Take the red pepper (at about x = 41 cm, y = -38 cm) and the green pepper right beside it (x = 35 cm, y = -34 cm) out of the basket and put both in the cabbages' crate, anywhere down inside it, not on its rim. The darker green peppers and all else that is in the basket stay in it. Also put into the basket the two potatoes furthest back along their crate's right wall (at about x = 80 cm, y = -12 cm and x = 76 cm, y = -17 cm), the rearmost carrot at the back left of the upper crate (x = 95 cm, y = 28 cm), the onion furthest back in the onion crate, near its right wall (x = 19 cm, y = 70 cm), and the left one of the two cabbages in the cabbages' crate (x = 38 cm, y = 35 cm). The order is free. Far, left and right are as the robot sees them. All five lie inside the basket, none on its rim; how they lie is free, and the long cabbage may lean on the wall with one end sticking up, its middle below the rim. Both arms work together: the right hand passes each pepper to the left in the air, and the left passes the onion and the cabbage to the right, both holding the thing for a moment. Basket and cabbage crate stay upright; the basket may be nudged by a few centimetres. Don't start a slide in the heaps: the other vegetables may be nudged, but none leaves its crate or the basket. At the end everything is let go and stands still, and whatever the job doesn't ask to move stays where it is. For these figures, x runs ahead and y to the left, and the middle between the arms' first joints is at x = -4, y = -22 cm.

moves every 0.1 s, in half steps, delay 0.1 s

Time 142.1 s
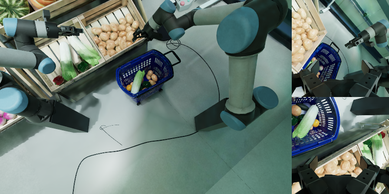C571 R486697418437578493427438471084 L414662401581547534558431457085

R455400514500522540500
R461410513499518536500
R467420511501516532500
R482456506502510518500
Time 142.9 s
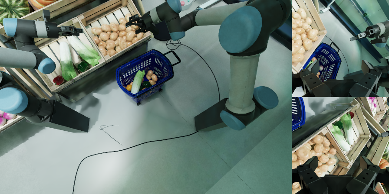C571 R477677421418558503443421479084 L414662401581547534558431457085

R500506500
R500504500
hold
hold
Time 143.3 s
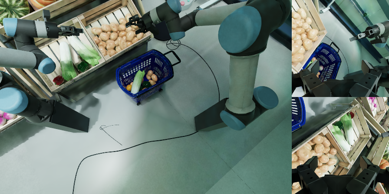C571 R477678421419558503443421480084 L414662401581547534558431457085

hold
L497512508498496504500
L483542530493488513500
L459584558488476527500
L429626581484464542500
L399656587481456554500
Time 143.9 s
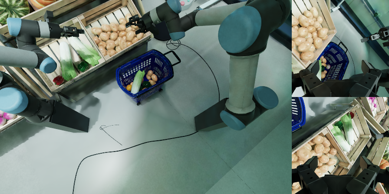C571 R477678421419558503443421480084 L408675410569561540573438470085

L369672584477452562500
L344674570478452568500
L326662552480454572500
L322642532482460572500
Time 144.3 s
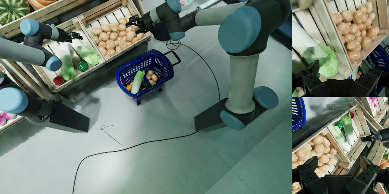C571 R477678421419558503443421480084 L381706423523587544596473503085

L331614515484468568500
L352584503485476558500
L383556498490482545500
L428532498494490529500
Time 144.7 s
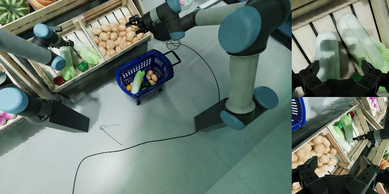C571 R477678421419558503443421480084 L352724424481591536597512520085

L470514501497496512500
L494502501
hold
hold
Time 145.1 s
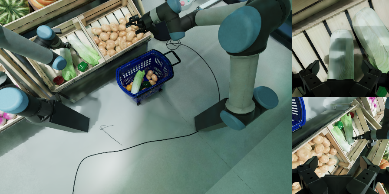C571 R477678421419558503443421480084 L348726424476591534596518522085

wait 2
L499510506
L497520510
L493530513
L493530513
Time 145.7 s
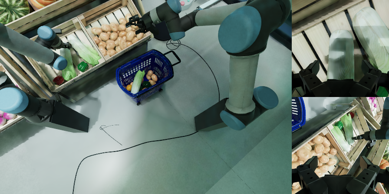C571 R477678421419558503443421480084 L348729425476591534596517522085

L493532511
L493530511
L497520508
L497520508
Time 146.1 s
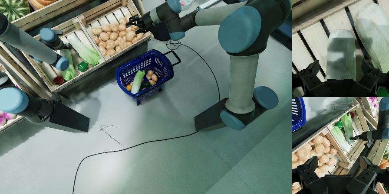C571 R477678421419558503443421480084 L346734427476591534596518522085

L495524510
L493532511
L493532513
L493532511
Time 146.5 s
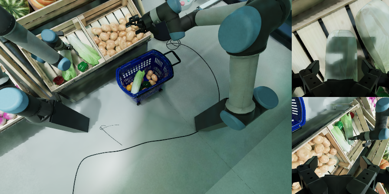C571 R477678421419558503443421480084 L345738429476591534596517522085

L491532513
L495522508
L497516506
L498512504
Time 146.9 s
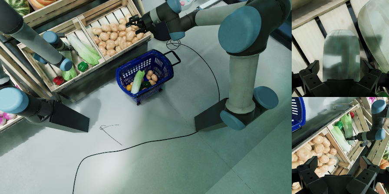C571 R477678421419558503443421480084 L344742430476591534596517522085

L497516506
L497516506
L498512504500500500460
L500506502500500500460
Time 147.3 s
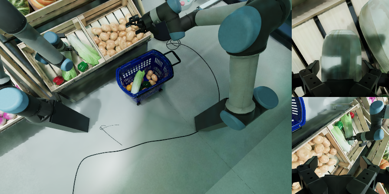C571 R477678421419558503443421480084 L343745431476591534596518522083

L500502500500500500460
L500502500500500500460
L502502500500500500460
L502502500500500500460
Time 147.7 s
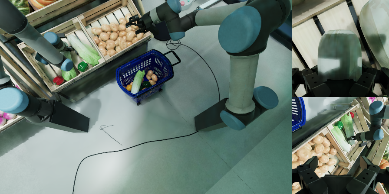C571 R477678421419558503443421480084 L343745431476591534596518522051

L500500500500500500460
L500500500500500500460
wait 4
L505482493
L511464487
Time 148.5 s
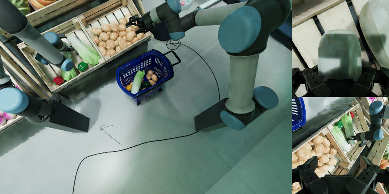C571 R477678421419558503443421480084 L343744431475591534596518522050

L514436481
L514424481
L512406481
L513398483
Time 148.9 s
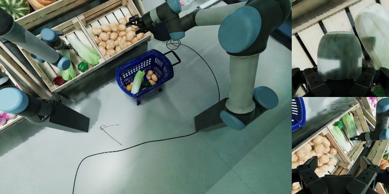C571 R477678421419558503443421480084 L346732428475591534596518522050

L517394484502502498490
L525398486506502497490
L535420489509502493490
L541438492511502491490
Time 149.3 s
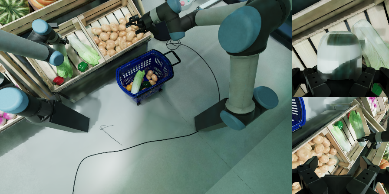C571 R477678421419558503443421480084 L350713426477590537596515522050

L528470496507502493490
L512488497
hold
hold
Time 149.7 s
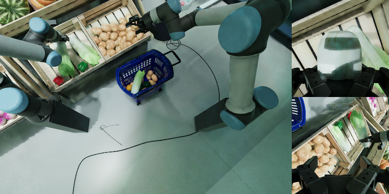C571 R477678421419558503443421480084 L354710425480589540597512522050

hold
L512500503500500496490
L550500522503502484490
L605498547505502467490
L661492568510504451490
L708482580508508437490
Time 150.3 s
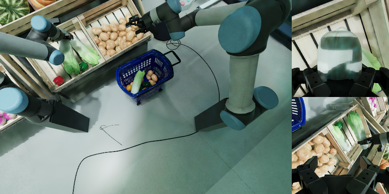C571 R477678421419558503443421480084 L370709432496590543598494521050

L742472581509512425490
L764458575507518417490
L770446556507524415490
L764434535505532417490
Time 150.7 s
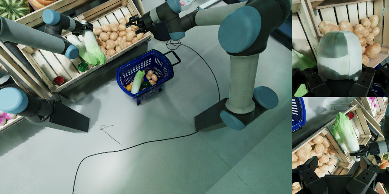C571 R477678421419558503443421480084 L416702446544578545584447510051

L744432507503538421490
L715432481503542425490
L679440458502544436490
L642452445503542446490
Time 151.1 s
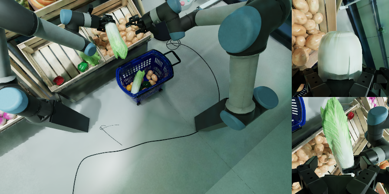C571 R477678421419558503443421480084 L457690444584545529549414491051

L603464443502538458490
L570478450503530468490
L539488468502518482490
L519496486501508492490
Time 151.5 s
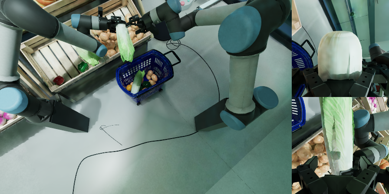C571 R477678421419558503443421480084 L471685435596524512526405481051

L506500497
hold
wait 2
L518488500
L536474499
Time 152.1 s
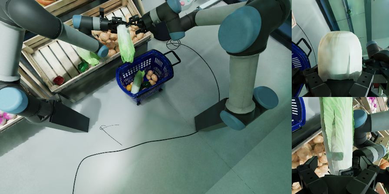C571 R477678421419558503443421480084 L473685434597524511526405481051

L550464498
L552458497
L548460498
L542462498
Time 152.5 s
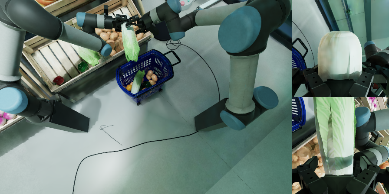C571 R477678421419558503443421480085 L482679434596524511526405482051

L530472499
L522478498
L512486497
L506490497
